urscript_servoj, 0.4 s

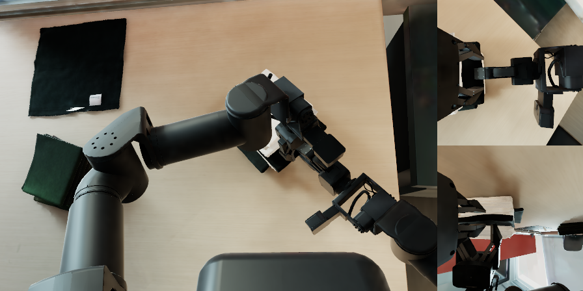R joints 16 -41 35 -111 70 0 -4, 327 -68 72, 71 64 -29, 22 19 96, 28. L joints -58 20 -85 -94 -15 21 -78, 336 -61 90, -21 -17 -96, -62 78 0, 67. Camera 153 7 923, 22 16 -96, 2 -99 -16
servoj([0.2773, -0.7182, 0.6042, -1.9326, 1.2176, 0.0007, -0.0652]) # right
rq_move(188) # right
servoj([-1.0182, 0.3420, -1.4921, -1.6490, -0.2693, 0.3734, -1.3686]) # left
rq_move(95) # left

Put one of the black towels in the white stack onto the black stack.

servoj([0.2546, -0.7019, 0.6115, -1.9212, 1.2189, -0.0036, -0.0507]) # right
rq_move(186) # right
servoj([-1.0182, 0.3408, -1.4921, -1.6471, -0.2693, 0.3732, -1.3684]) # left
rq_move(96) # left
